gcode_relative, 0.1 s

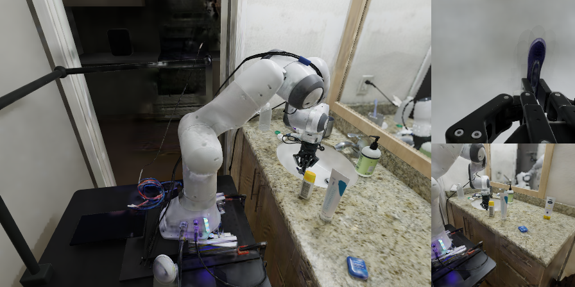R 535 241 -88, -19 -21 -96, 98 -7 -18, 13. Camera -47 -583 625, 14 84 -52, 99 -17 0

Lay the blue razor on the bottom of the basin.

G91 G1 X4.5 Y-0.5 Z-5.1 A0.1 B0.1 C-0.1 S0.0
